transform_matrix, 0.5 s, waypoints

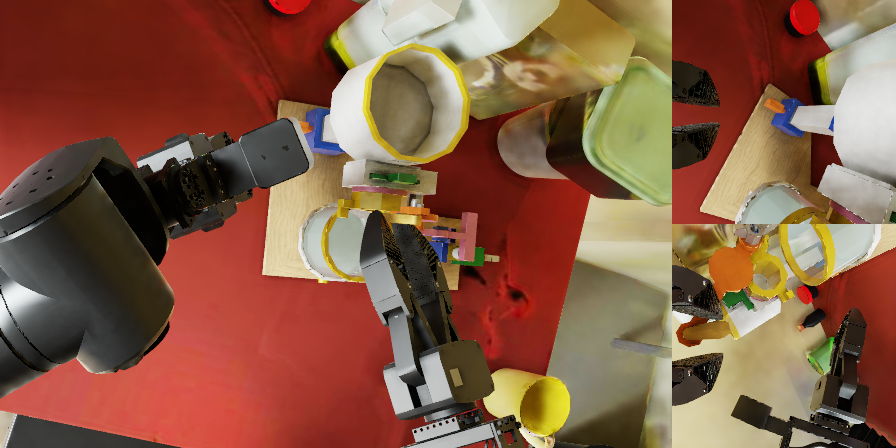R 456 73 289, 83 44 -34, -20 81 55, 34. L 494 175 91, 38 -44 -82, -76 -65 0, 15. Camera 366 336 868, 12 -35 -93, 28 -89 37
right matrix: -0.516 -0.201 0.833 0.456 0.389 0.811 0.437 0.073 -0.763 0.550 -0.340 0.289; gripper: 0.034
left matrix: 0.533 -0.758 0.376 0.494 -0.618 -0.652 -0.438 0.175 0.577 0.001 -0.817 0.091; gripper: 0.015

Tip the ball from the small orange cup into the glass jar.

right matrix: -0.516 -0.197 0.833 0.424 0.390 0.812 0.434 0.056 -0.763 0.549 -0.342 0.321; gripper: 0.035
left matrix: 0.533 -0.758 0.376 0.494 -0.618 -0.652 -0.438 0.175 0.578 0.001 -0.816 0.091
